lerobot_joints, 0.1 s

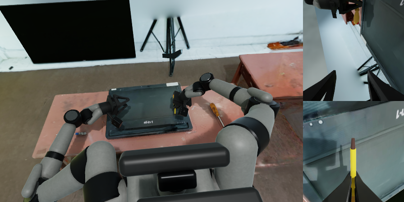R joints -56 41 -62 -76 -44 -51 -33, 469 -125 107, 7 42 -91, 19 89 42, 3. L joints 6 60 8 -124 -43 -49 -14, 441 129 225, 44 -84 -31, 1 35 -94, 44. Camera -107 39 893, 63 -4 -78, -10 -99 -3
{"right_j1.pos": -56.0, "right_j2.pos": 41.4, "right_j3.pos": -61.9, "right_j4.pos": -75.8, "right_j5.pos": -44.4, "right_j6.pos": -50.6, "right_j7.pos": -33.2, "right_grip.pos": 3, "left_j1.pos": 6.4, "left_j2.pos": 59.7, "left_j3.pos": 8.0, "left_j4.pos": -124.3, "left_j5.pos": -42.8, "left_j6.pos": -48.7, "left_j7.pos": -14.2, "left_grip.pos": 49}

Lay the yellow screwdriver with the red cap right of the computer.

{"right_j1.pos": -59.1, "right_j2.pos": 42.6, "right_j3.pos": -62.4, "right_j4.pos": -66.8, "right_j5.pos": -44.6, "right_j6.pos": -54.6, "right_j7.pos": -44.1, "right_grip.pos": 0, "left_j1.pos": 6.4, "left_j2.pos": 59.7, "left_j3.pos": 8.0, "left_j4.pos": -124.3, "left_j5.pos": -42.8, "left_j6.pos": -48.8, "left_j7.pos": -14.2, "left_grip.pos": 48}
